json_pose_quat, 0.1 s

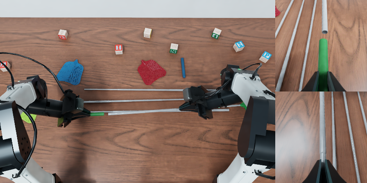R 289 -158 103, -5 82 -57, 100 7 1, 7. L 270 178 97, 3 -83 -56, -100 -6 4, 12. Camera 3 -16 893, 41 2 -91, 1 -100 -2
{"right": {"position": [0.289, -0.158, 0.103], "rotation": [0.335, -0.604, -0.649, -0.319], "gripper": 0.007}, "left": {"position": [0.270, 0.178, 0.097], "rotation": [0.335, 0.648, -0.599, 0.329], "gripper": 0.012}}

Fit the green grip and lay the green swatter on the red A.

{"right": {"rotation": [0.335, -0.605, -0.648, -0.320], "gripper": 0.001}, "left": {"position": [0.268, 0.170, 0.096], "rotation": [0.348, 0.650, -0.588, 0.332], "gripper": 0.008}}
